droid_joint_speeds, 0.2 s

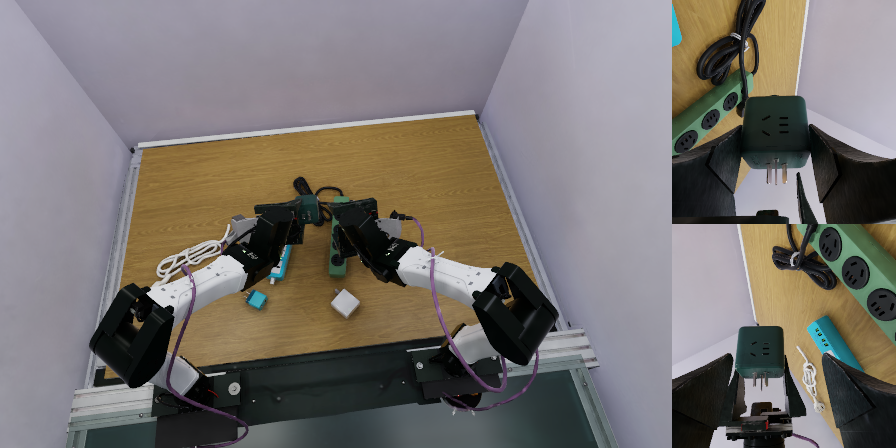R joints 41 82 45 1 25 111, 343 -62 154, 83 16 -54, -54 -4 -84, 83. L joints -43 92 53 4 -27 -113, 376 31 153, 85 -15 -51, 52 1 86, 57. Camera -129 -28 998, 48 -3 -88, -11 -99 -2

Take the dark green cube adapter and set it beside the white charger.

[0.12, 0.47, 0.33, 0.13, 0.06, 0.06, 0.00, 0.00, 0.00, 0.00, 0.00, 0.00, 0.00, 0.81]
